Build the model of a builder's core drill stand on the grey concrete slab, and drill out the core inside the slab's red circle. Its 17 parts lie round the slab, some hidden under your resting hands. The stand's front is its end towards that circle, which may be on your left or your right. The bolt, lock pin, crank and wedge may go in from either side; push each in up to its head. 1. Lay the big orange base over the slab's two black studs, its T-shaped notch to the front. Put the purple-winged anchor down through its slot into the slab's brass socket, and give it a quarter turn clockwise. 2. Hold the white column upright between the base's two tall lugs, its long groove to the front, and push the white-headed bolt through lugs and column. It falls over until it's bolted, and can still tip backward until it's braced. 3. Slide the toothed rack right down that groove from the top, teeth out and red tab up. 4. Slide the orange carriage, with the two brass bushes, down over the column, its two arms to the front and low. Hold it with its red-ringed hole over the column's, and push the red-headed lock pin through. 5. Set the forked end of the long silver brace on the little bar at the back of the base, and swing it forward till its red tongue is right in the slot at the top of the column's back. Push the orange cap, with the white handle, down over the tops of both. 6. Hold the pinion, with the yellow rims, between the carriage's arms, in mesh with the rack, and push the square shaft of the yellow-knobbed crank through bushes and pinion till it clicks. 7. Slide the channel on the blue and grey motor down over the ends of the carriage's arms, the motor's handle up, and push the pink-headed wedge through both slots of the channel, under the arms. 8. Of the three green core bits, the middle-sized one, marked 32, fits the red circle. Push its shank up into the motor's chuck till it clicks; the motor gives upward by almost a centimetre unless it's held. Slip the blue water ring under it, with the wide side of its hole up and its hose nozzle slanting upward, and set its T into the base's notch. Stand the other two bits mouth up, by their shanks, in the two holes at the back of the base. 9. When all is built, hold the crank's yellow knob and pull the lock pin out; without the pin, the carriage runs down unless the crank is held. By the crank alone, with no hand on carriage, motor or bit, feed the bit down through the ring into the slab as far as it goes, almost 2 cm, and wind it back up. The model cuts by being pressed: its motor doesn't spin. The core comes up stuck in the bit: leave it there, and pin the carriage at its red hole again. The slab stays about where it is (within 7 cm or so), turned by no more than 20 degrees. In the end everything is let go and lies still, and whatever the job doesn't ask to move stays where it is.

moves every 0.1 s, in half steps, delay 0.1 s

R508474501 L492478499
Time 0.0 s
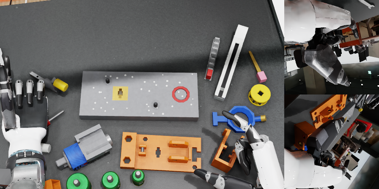C567 R527659295414507550539448576095e567638237 L444657335491440579521421443098e468634251

R518448502 L486456498
R529416512506504503500 L478426497
R529406522508504503500 L474414501506500503500
R534416518500498498500 L482430498505506507500
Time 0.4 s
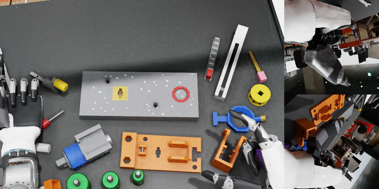C567 R531650294413511549537449577095e574633228 L440649334491441580522420444098e471638247

R540428517493492493500 L489450495502510512500
R555446527483488488500 L495464489500516518500
R565458541479488487500 L502466488499518520500
R568476551473490489500 L510464487499524524500
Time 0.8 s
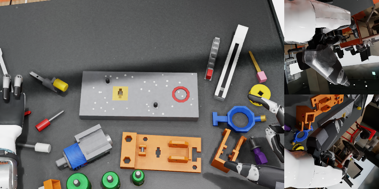C567 R539644297411523541527454584095e582626227 L437645332500441581525422443098e469638245

R566486553471492492500 L516464488499526526500
R560498552467492494500 L516464484500530530500
R558504550464494495500 L520464482500532532500
R554508547464494495500 L521468480500534534500
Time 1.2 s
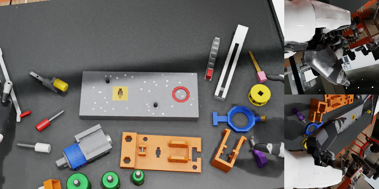C567 R548644305410535527517470594095e588619236 L438640329522445580529425440098e462637242

R555512543462496497500 L523470479500534534500
R561516546464496495500 L521474478500532534500
R567518547466496496500 L521480478500532534500
R552510533480500497500 L521484480500532534500
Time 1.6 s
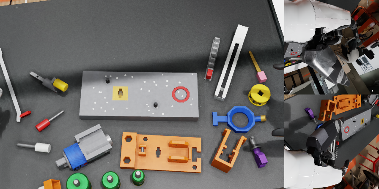C567 R555647313410542513510491599095e587617244 L441635325549453573533432434098e454634239

R535506512490504501500 L519488480499530536500
R518496500 L518490482499528536500
R509486507 L516486482501526536500
R509482509506504501500 L514488484501526538500
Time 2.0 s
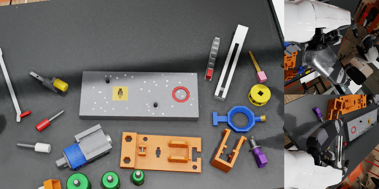C567 R558650313410543510510498599095e585618250 L444635321570467563534438430098e447629238

R507482511506504501500 L516490484501526538500
R505482511506502501500 L514494484503524539500
R505486509 L514498482503524539500
R505494505 L514498482503522541500
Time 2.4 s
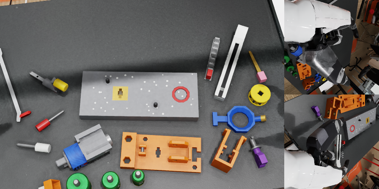C567 R559648314410542512511496599095e585618250 L447636317585485551536445424098e443624238

R504498501 L514500484503522541500
L516500484503522543500
L514506482503522543500
L515506480503522543500
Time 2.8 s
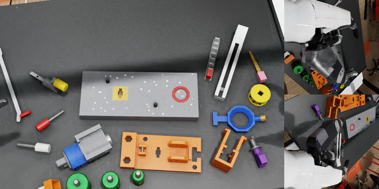C567 R559648314410542512512496599095e585618250 L450638314592507538537454419098e441622238

L515510480501520542500
L513510477501518540500
L513508479502516534500
L508504485502512529500
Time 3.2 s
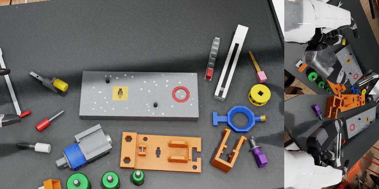C567 R559648314410543512511496599095e585618250 L453642309592529525536461415098e439620236

L505498489503510523500
L501496490503508521500
L499494490504506519500
L499494490502506518500
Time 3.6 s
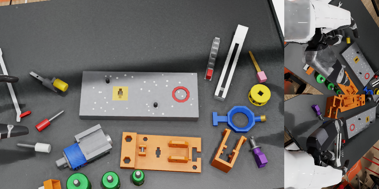C567 R559648314410543512511496599095e585618250 L454644307590541518534464413098e438619234

L499494490502506516500
L495494493502502512500
L492492497503500506500
L490488503
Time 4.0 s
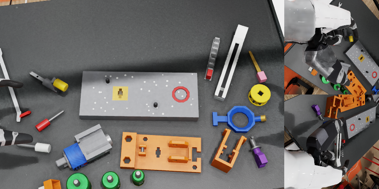C567 R559648314410543512511496599095e585618250 L456644305587547514532466412098e438618233

L487488504
L487488504
L487488504504496501500
L489488505504496501500
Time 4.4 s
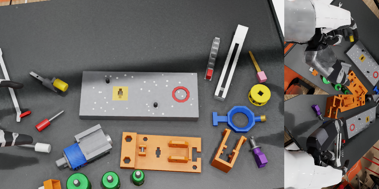C567 R559648314410543512511496599095e585618250 L455645305587548514533466412098e438618233

L491488505
L494490503
L498496502
hold
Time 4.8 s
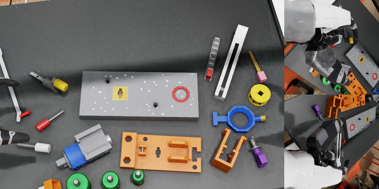C567 R559648314410543512511496599095e585618250 L454643305587548516534468412098e438618233

hold
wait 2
L527514497501504504500
L553530495505508509500
L565536494505510511500
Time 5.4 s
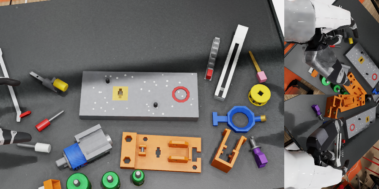C567 R559648314410543512511496599095e585618250 L457645305586549516534470411098e438619232

L569540493506512517500
L576546491503514521500
L574546489505514521500
L574546489505516521477
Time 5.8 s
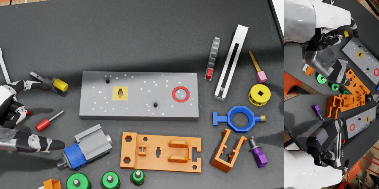C567 R559648314410543512511496599095e585618250 L469650305582556513530477408098e441624231

L574550489505516523477
L572548489505516523490
L574550489505518523482
L576550489507520525481
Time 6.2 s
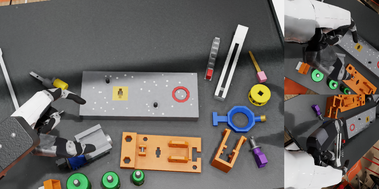C567 R559648314410543512511496599095e585618250 L479657304575565509525485405066e443627232

L574548489507520523493
L576550487505520525500
L578550488505520525500
L574548487505520525500
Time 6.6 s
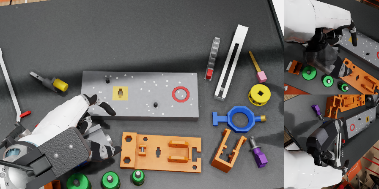C567 R559648314410543512511496599095e585618250 L492664304565576505516493402056e448630236

L574550487505520525500
L574550487505520523500
L570548487505520523500
L546538488502514516500
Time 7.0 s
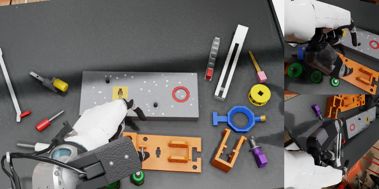C567 R559648314410543512511496599095e585618250 L502670304557582502508497400056e452632241

L540532489502512514500
L537528491502512512500
L539526493503512510500
L533522492503512510500
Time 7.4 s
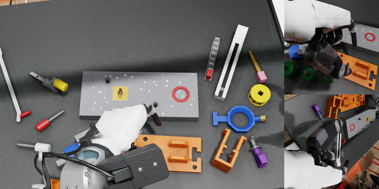C567 R559648314410543512511496599095e585618250 L507674303552585500503498400056e455633244

L527520491503510508500
L527516491503508506500
L527514493503508506500
L525512493503508506500
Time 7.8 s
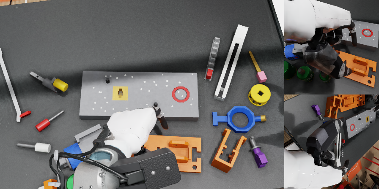C567 R559648314410543512511496599095e585618250 L510676303549587500501499400056e458633245

L525514493503508506500
L523512493501508504500
L519508494501508504500
L515502494502506502500
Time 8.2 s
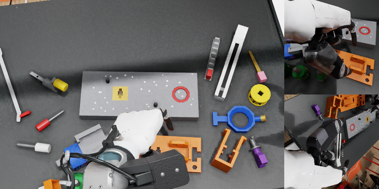C567 R559648314410543512511496599095e585618250 L511678303547588499500499400056e459634246

L515500492502506502500
L515500492502506502500
L515500492502506502500
L513500494502506500500
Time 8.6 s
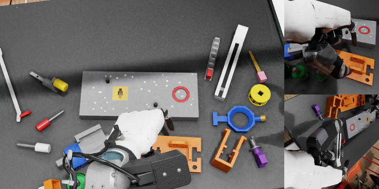C567 R559648314410543512511496599095e585618250 L512678303546589499498500400056e460634247

L506500497
L504498499
hold
hold
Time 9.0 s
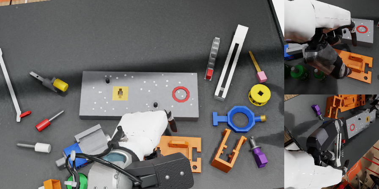C567 R559648314410543512511496599095e585618250 L513678303546589499497500400056e460634247

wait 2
L504506501
L508512501
L508518501
L506522501
L504522499
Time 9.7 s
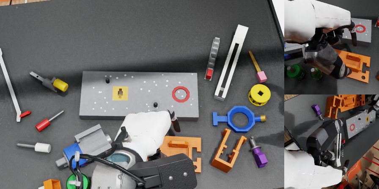C567 R559648314410543512511496599095e585618250 L514680303546589499497501400056e461634247

L506522497
L506522497
L506522497
L506522497
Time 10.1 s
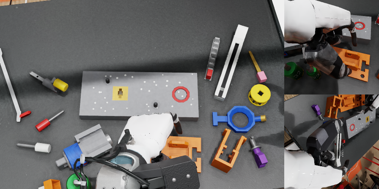C567 R559648314410543512511496599095e585618250 L516683303546589499497501400056e463635246

L506522497
L504516497
L501510496
L501506496500500500491
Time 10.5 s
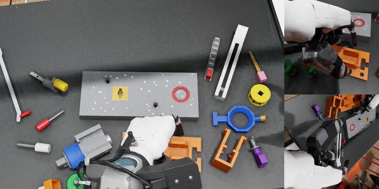C567 R559648314410543512511496599095e585618250 L516685303546589499497501400056e464636246

L501506496500500500491
L501506496
L501504496
L500504498
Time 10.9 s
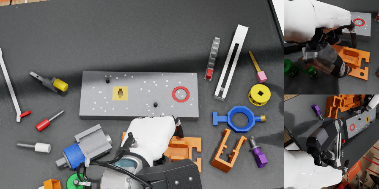C567 R559648314410543512511496599095e585618250 L516685303546589500497501400049e464636246

hold
L500502498500500500460
L500500498500500500460
L500500500500500500471
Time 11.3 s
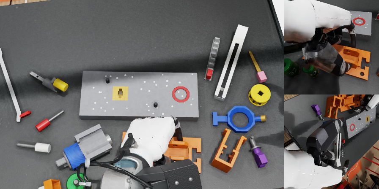C567 R559648314410543512511496599095e585618250 L516685303546589500497501400035e464636246

L500500500500500500471
L500500500500500500471
L500482500
L500464500
L500448500
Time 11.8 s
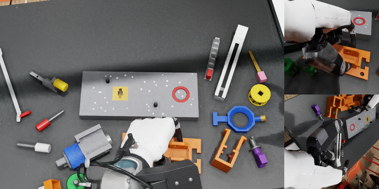C567 R559648314410543512511496599095e585618250 L516684302546589498497500400035e463636246

L499442506
L499460506
L497478506
L497490508
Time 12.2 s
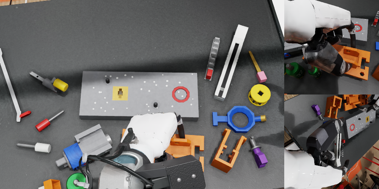C567 R559648314410543512511496599095e585618250 L517678301546589498497500400035e462634248

L497492508
L499492508
L499492508
L499494508
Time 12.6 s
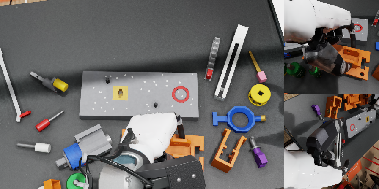C567 R559648314410543512511496599095e585618250 L516677302546589499497500400035e462634248

L499496506
L499496506
L499496504
L499498504
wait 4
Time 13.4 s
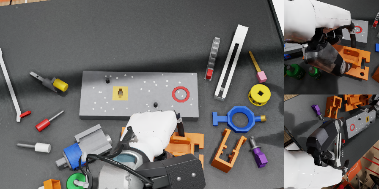C567 R559648314410543512511496599095e585618250 L516677302546589499497501400035e462634249

hold
L499484510502498502490
L496470518501496504490
L491462527503492508490
L486464530505490511490
L476468545508488515490
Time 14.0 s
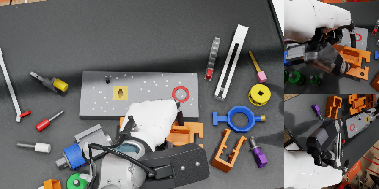C567 R559648314410543512511496599095e585618250 L515670308543590504500504400035e463631253

L465472552508488519490
L471488537504490517490
L461502537499492510490
L454508547497494506490
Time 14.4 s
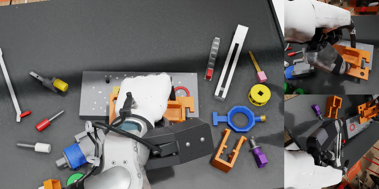C567 R559648314410543512511496599095e585618250 L511665316535593510505509401035e464627258

L458502547
L459504551497500494490
L462512546495502489490
L462514546493504489490
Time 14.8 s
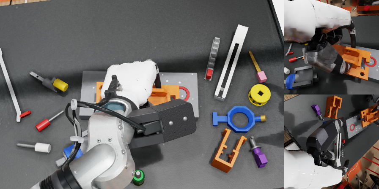C567 R559648314410543512511496599095e585618250 L504668323536593508505506400035e463625259

L473510537495504489490
L478510529495502491490
L485512522497502492490
L487510521497500492490
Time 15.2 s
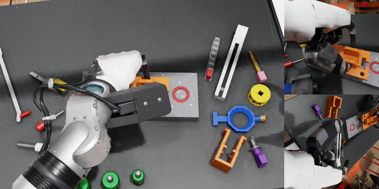C567 R559648314410543512511496599095e585618250 L500671328541591504503503400035e462624260

L490508517497502492490
L492506515497502494490
L492506515499502494490
L492506515499500494490
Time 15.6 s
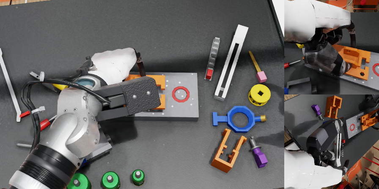C567 R559648314410543512511496599095e585618250 L499674331543590502501502400035e463623261

L492502513499500494490
L495498509
L497494506
L501492506
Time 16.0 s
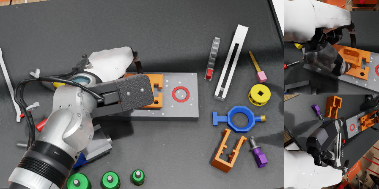C567 R559648314410543512511496599095e585618250 L498675331544590501501501400035e464622262

L501492506
L499492504
L498494502
L500496502
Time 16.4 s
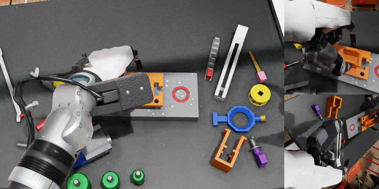C567 R559648314410543512511496599095e585618250 L498674332545589502501501400035e464622262

hold
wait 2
L498504500
L498508500
L496510499500498502490
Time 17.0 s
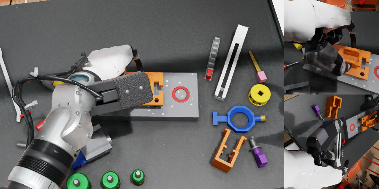C567 R559648314410543512511496599095e585618250 L498674332545589502502501400035e464622262

L498512498
L498510498
L501510496
L501508496
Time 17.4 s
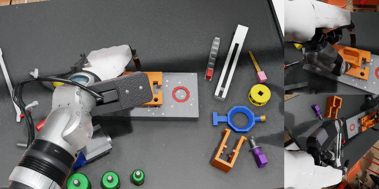C567 R559648314410543512511496599095e585618250 L497675332545589503503501400035e464622262

L502506496
L501506496
L501506496
L501504496
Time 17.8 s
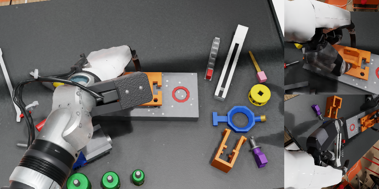C567 R559648314410543512511496599095e585618250 L498675332546589503503501400035e464622262

L501506496
L499504496
L500502498
hold
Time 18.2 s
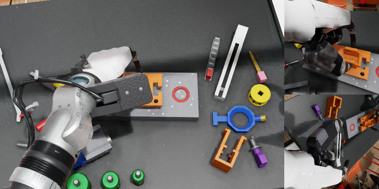C567 R559648314410543512511496599095e585618250 L498675332546589502503501400035e464622262

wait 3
L500504500498500502490
L500508498498502504490
L498508498
L498504500
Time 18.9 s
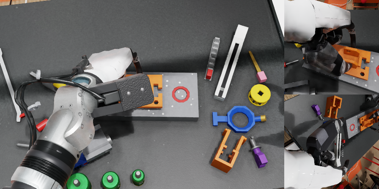C567 R559648314410543512511496599095e585618250 L498676332544590501502500400035e465622262

L500504500
L500504500
L500504500
L500506500
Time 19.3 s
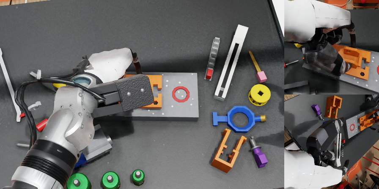C567 R559648314410543512511496599095e585618250 L498677332544590501502501400035e465622262

L500506500
L500506500
L500504498
hold
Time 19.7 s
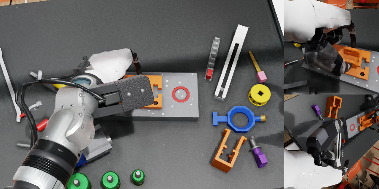C567 R559648314410543512511496599095e585618250 L498677332544590501502500400035e465622262

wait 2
L500504498
L500508498
L500510500
L500510500
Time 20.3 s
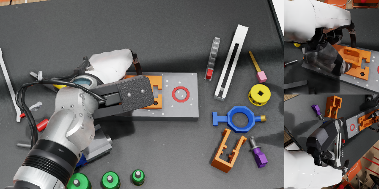C567 R559648314410543512511496599095e585618250 L498678332544590501502501400035e466622263

L498510498
L498508498500498502490
L498508498
L498506498
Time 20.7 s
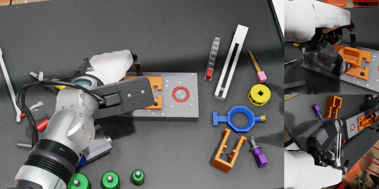C567 R559648314410543512511496599095e585618250 L498679332543590501502501400035e466622263

L498506498
L498506498
L498506498
L498506498
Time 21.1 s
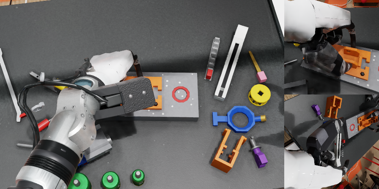C567 R559648314410543512511496599095e585618250 L498679332543590502502501400035e466623263

L498504498
L498504498
L498504498
L498504498
L498504498
L498504498
L498504498
L500502500498500500520
L500500500500500500520
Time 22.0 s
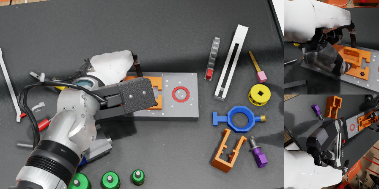C567 R559648314410543512511496599095e585618250 L498679332543590502502501400035e466623263

L500500500500500500516
L502496502502500500505
L503494504
L503494504
